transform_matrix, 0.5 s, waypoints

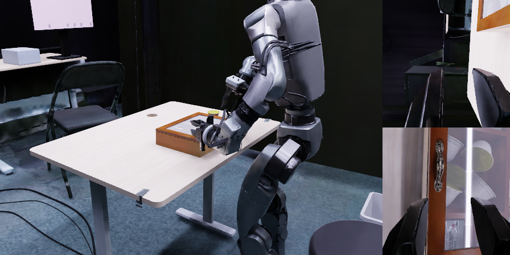R 180 -3 123, 22 50 -83, 96 4 28, 34. L 162 219 122, 94 -34 -3, -4 -1 -100, 22. Camera -450 1014 470, 58 -75 -33, -79 -61 0
right matrix: -0.174 0.959 0.223 0.180 0.863 0.040 0.503 -0.003 0.474 0.280 -0.835 0.123; gripper: 0.034
left matrix: -0.337 -0.038 0.941 0.162 -0.941 -0.013 -0.338 0.219 0.025 -0.999 -0.031 0.122; gripper: 0.022

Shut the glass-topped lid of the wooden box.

right matrix: -0.011 1.000 -0.014 0.183 0.871 0.016 0.490 0.015 0.491 -0.007 -0.871 0.119
left matrix: -0.336 -0.038 0.941 0.162 -0.942 -0.014 -0.336 0.219 0.026 -0.999 -0.031 0.122
